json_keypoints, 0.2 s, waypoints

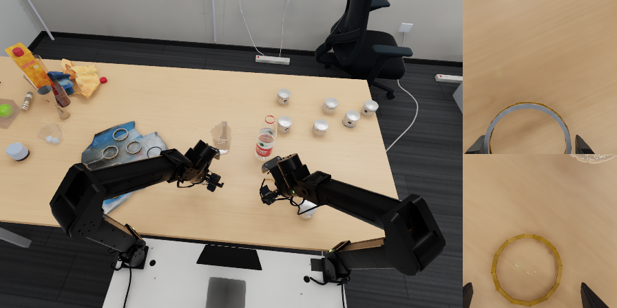R 252 -126 31, 42 29 -86, 58 -81 0, 72. L 264 113 48, 38 -18 -91, -42 -91 0, 58. Camera -158 1 867, 54 3 -84, 6 -100 1
{"right": {"points": [202.0, -161.5, 134.5, 225.3, -88.7, 31.2, 278.9, -163.6, 31.5]}, "left": {"points": [217.5, 134.5, 156.5, 247.3, 78.1, 47.7, 280.0, 148.6, 47.9]}}

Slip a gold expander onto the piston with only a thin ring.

{"right": {"points": [212.5, -157.4, 119.0, 230.5, -83.2, 15.6, 289.3, -154.3, 15.9]}, "left": {"points": [217.7, 134.6, 156.4, 250.1, 83.9, 47.5, 277.5, 143.2, 47.7]}}
